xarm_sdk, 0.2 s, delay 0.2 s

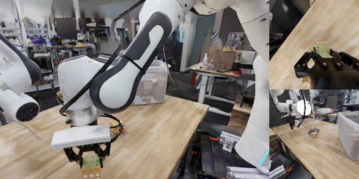R 539 289 100, -9 3 -99, 87 49 -7, 56. Camera 283 589 505, 32 -88 -35, -94 -35 1
arm.set_servo_cartesian([538.8, 289.1, 100.4, -176.2, -4.3, 119.4])
arm.set_gripper_position(543)

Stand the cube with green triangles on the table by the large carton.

arm.set_servo_cartesian([538.6, 294.3, 60.1, -176.2, -3.5, 119.0])
arm.set_gripper_position(162)
